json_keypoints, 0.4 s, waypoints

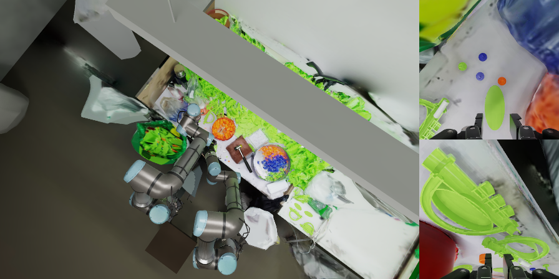R 553 305 38, 46 58 -67, -78 63 0, 17. L 622 431 48, -1 0 -100, 78 63 0, 35. Camera 454 199 1499, 7 5 -100, 57 -82 0
{"right": {"points": [496.9, 235.9, 118.2, 567.1, 293.8, 37.7, 538.1, 317.1, 37.8]}, "left": {"points": [622.4, 431.2, 168.3, 643.2, 448.8, 48.2, 600.3, 414.0, 48.4]}}

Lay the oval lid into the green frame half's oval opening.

{"right": {"points": [498.4, 234.6, 108.7, 561.5, 297.5, 27.7, 545.9, 310.0, 27.8]}, "left": {"points": [616.9, 439.6, 142.3, 637.2, 456.8, 22.1, 594.8, 422.3, 22.5]}}
